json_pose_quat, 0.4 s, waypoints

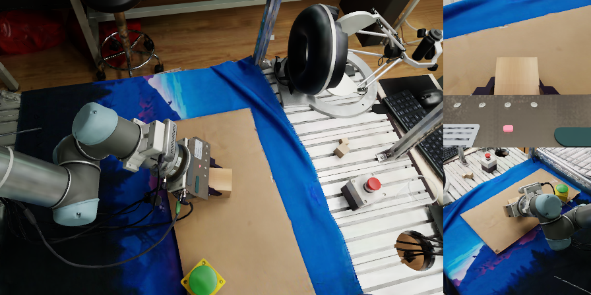R 597 1 47, 68 -19 -71, -26 -96 0, 59. Camera 483 -269 822, 17 42 -89, 97 -23 7
{"arm": {"position": [0.597, 0.001, 0.047], "rotation": [0.051, 0.916, -0.122, 0.378], "gripper": 0.059}}

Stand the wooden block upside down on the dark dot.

{"arm": {"position": [0.595, 0.001, 0.044], "gripper": 0.094}}
